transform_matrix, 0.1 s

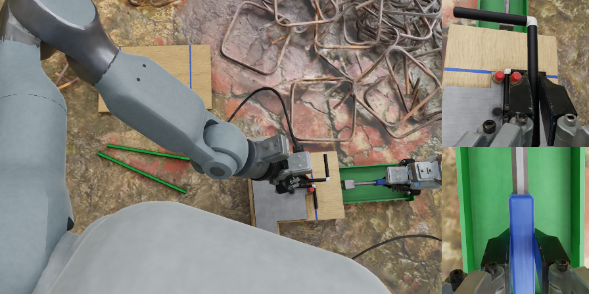R 354 -369 58, -9 22 -97, 93 38 0, 16. L 263 -138 223, 10 -67 -74, -91 -37 21, 8. Camera 108 20 1174, 18 6 -98, 31 -95 0
right matrix: -0.369 0.925 -0.088 0.354 0.899 0.379 0.218 -0.369 0.235 0.001 -0.972 0.058; gripper: 0.016
left matrix: 0.412 -0.906 0.102 0.263 -0.645 -0.369 -0.669 -0.138 0.644 0.210 -0.736 0.223; gripper: 0.008

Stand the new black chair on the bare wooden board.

right matrix: -0.369 0.925 -0.086 0.356 0.899 0.379 0.221 -0.369 0.237 0.004 -0.972 0.052; gripper: 0.000
left matrix: 0.412 -0.905 0.101 0.263 -0.645 -0.369 -0.669 -0.138 0.643 0.210 -0.737 0.230; gripper: 0.000
